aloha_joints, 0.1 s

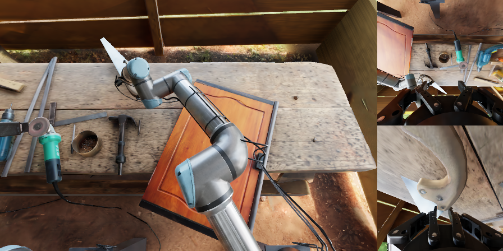R joints 120 -16 28 -143 -81 -10, 812 314 75, 49 46 -74, -69 72 0, 35. L joints 72 -127 112 -103 -83 -16, 371 419 423, 49 -2 -87, 0 100 -2, 88. Camera 178 -1 814, 44 0 -90, -1 -100 0
[1.263, -2.217, 1.948, -1.800, -1.440, -0.272, 1.00, 2.099, -0.288, 0.484, -2.489, -1.414, -0.177, 0.40]

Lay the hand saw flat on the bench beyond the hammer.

[1.263, -2.217, 1.948, -1.800, -1.440, -0.272, 1.00, 2.099, -0.265, 0.502, -2.527, -1.413, -0.177, 0.00]
